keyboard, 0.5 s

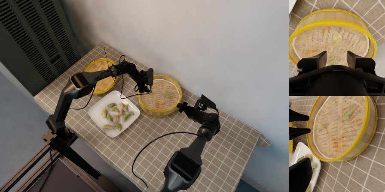R 201 880 463, -34 69 64, 78 58 -22, 75. L 17 956 650, 48 87 2, 3 -4 100, 44. Camera 1061, 0 85 52, 100 0 0

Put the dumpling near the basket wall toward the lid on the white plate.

L> f31 k2 j2
